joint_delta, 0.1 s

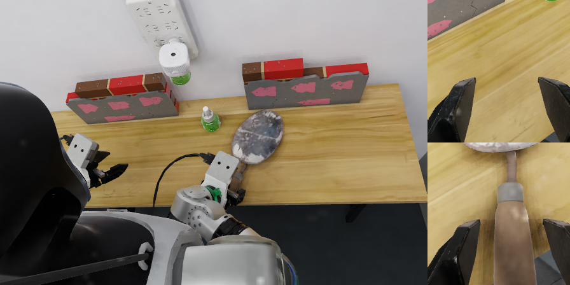R joints -15 -8 50 2 65 4 -80, 213 -64 19, 51 -25 -82, -43 -90 1, 55. L joints -16 81 -52 -17 -63 0 6, 238 197 94, 66 -34 -67, -45 -89 0, 56. Camera -17 -189 717, 43 22 -88, 11 -97 -20

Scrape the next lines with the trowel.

R505447496393527545457501 L453428479430501599614499
